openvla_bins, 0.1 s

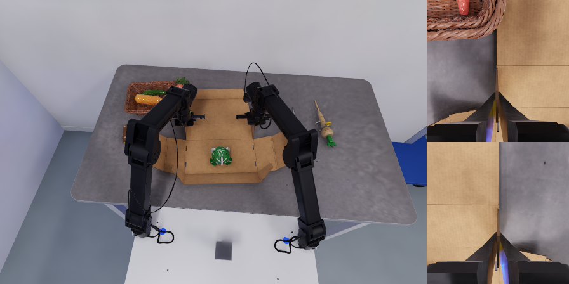R 181 -78 1092, -2 38 92, 100 -2 3, 2. L -124 -74 1078, -4 34 94, 100 -1 4, 3. Camera 957, 2 -50 -86

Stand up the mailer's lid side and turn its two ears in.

130 130 126 135 129 130 0 129 128 127 135 129 130 0
